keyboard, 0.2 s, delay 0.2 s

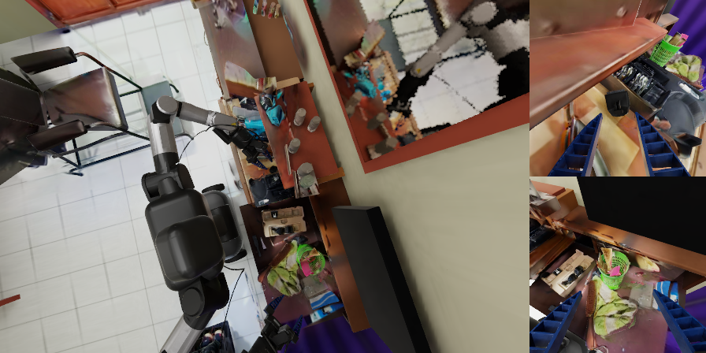R 97 1022 -417, 59 60 55, 68 0 -73, 102. L 3 1165 202, 65 49 -58, -51 -28 -81, 46. Camera 1360, -1 99 12, 100 1 0

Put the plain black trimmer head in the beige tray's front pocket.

L> d1 f2 s1 z2
